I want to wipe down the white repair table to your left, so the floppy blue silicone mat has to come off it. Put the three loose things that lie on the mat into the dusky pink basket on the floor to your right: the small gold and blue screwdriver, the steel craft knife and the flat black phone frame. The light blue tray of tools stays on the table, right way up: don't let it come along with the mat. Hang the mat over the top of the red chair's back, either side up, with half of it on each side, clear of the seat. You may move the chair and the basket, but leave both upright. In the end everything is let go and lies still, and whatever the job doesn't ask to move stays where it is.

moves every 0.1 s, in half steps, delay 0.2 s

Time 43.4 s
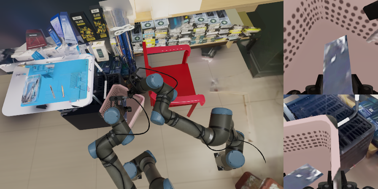C564 R460736372443578526552510585012 L449750348499588547600500502047

L500508500
hold
L500504500
L500504500
L500504500
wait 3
L499500502500500500514
L499500502500500500514
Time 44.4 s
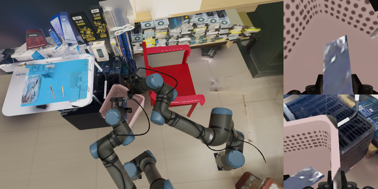C564 R460736372443578526552510585012 L449753348499588547600500502047

L500498500500500500514
L500494500500500500511
L500478500
L500458500
L500416500
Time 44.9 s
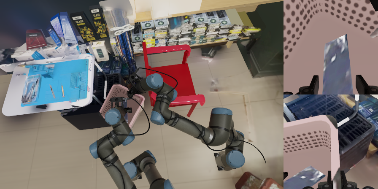C564 R460736372443578526552510585012 L449753348500588547600499502061

L500384500
L484360505502496501500
L468358507506494502500
L422390515513488504491
L389422519519484506491
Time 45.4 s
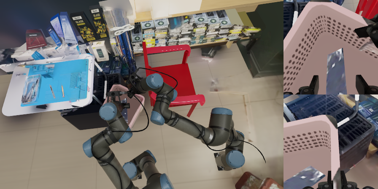C564 R460736372443578526552510585012 L447731348499588547600500503061

L358464524523478507484
L354474525525476508492
L349490526525476508487
L349492526523478507494
L351494526521480507490
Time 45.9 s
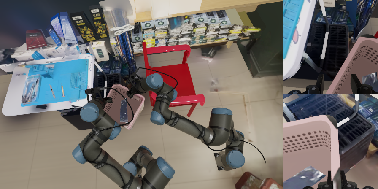C564 R460736372443578526552510585012 L420718353487579559598503518045

L349496526522480505495
L349500526522480505492
L349502526520482504500
L351504526517484505500
L349504526517484505500
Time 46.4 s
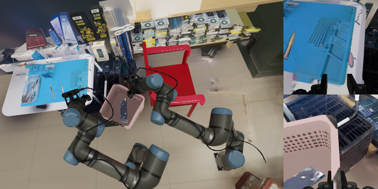C564 R460736372443578526552510585012 L386716359473567569594503534033

L349508526517484505500
L349510526516484503500
L362510523514488502500
L374508521510490501500
L414500515506494502500
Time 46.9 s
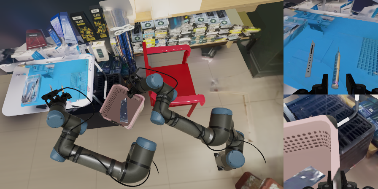C564 R460736372443578526552510585012 L352718365461557573589501546031

L444500510
L479498502
L489496501
L498494499
L500494500
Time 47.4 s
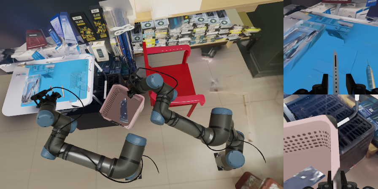C564 R460736372443578526552510585012 L336720367459554573587500549031

hold
hold
L494506513
L487514527
L477530545
L473536552
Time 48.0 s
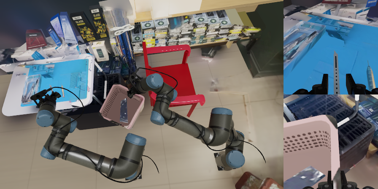C564 R460736372443578526552510585012 L336719368458554573587500549031

L482532538
L490524520
L498512506502500501492
L499510504502500501492
L499506502500500500469
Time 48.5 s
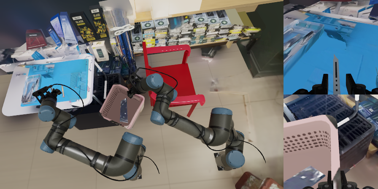C564 R460736372443578526552510585012 L331725376458553573587500549031

L500502500500500500476
L500502500500500500477
L500500500500500500490
L501502498498500499490
L501502498498500499490
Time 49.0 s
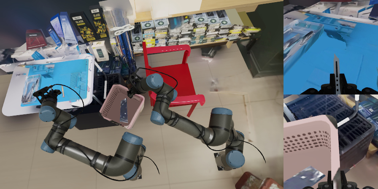C564 R460736372443578526552510585012 L331726377458553574587500549010

hold
hold
L503488497
L508476496
L529448488
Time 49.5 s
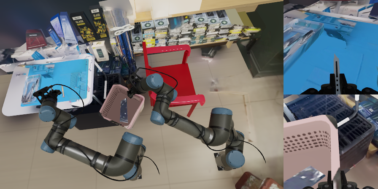C564 R460736372443578526552510585012 L331726376458553574587500549010

L548430482498502499490
L593442477492510499490
L624468479486516498490
L650488478484520497490
L648496478483520495490
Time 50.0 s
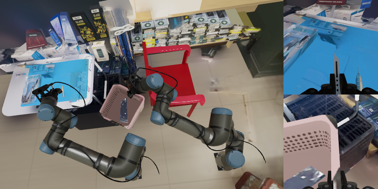C564 R460736372443578526552510585012 L343716373461556573589501546010

L646498475483520495490
L646500475483520495490
L647496473484520497490
L647498473484520497490
L646500471484520497490
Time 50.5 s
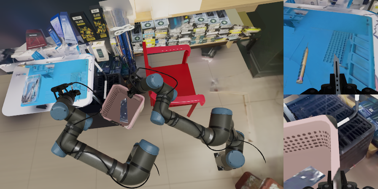C564 R460736372443578526552510585012 L376716368475567570595502532010

L646502469484518497490
L645504466484518497490
L645506466486518498490
L644508464487518496490
L644510462487518496490
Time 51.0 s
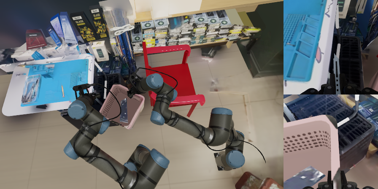C564 R460736372443578526552510585012 L406717361486576564598503518010

L635530463485516495490
L626546467486516498490
L583588478492510498490
L543616489496504499490
L509618497
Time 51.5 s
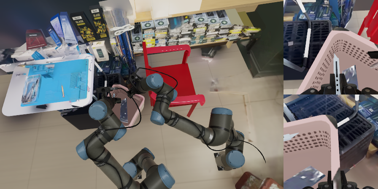C564 R460736372443578526552510585012 L440723353498583555600501503010

L504598499
L500560500
L500536500
L500512500
L500506500
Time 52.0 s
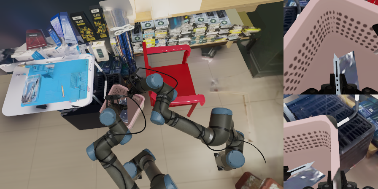C564 R460736372443578526552510585012 L444744352498584554600500503010

hold
hold
L499502502500502500515
L499502502500502500515
L500498500500500500515
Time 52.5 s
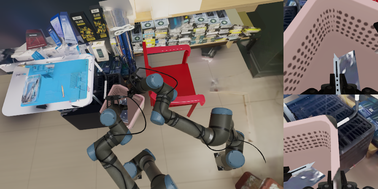C564 R460736372443578526552510585012 L444745352498584555600500503010

L500494500500500500507
L500478500
L500460500
L497418501
L493386502
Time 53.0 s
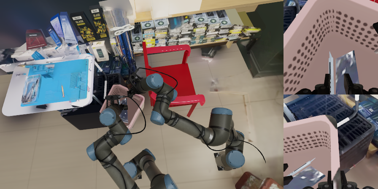C564 R460736372443578526552510585012 L444744352499584554600500502025

L460372508504494501500
L427384512506490502500
L385426518508486501504
L367456521510486501500
L352486522510484501506
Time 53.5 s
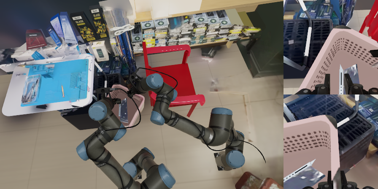C564 R460736372443578526552510585012 L435721353496583556600500506025

L352484522511484504500
L352492524510486503500
L352492522510486503500
L352496524508488502500
L352496522510486503500
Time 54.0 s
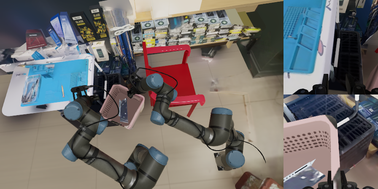C564 R460736372443578526552510585012 L405717358489579561598500517031

L352500522510488503500
L352504522508488502500
L363504522506492502500
L376504520504492501500
L414502513
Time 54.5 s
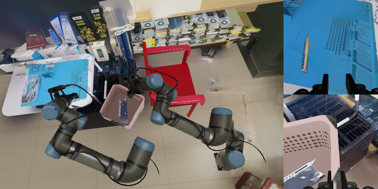C564 R460736372443578526552510585012 L371718363482575564596500527031

L445500508
L480496504
L491496501
L500496500
L500496500
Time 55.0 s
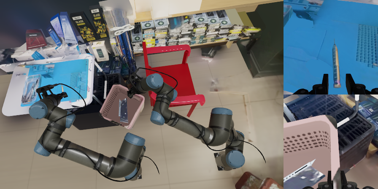C564 R460736372443578526552510585012 L353720366479574564595500531031

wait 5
L496506513502502501500
L491514529
L486530550504502501500
L483542560
L488538544
L493530523
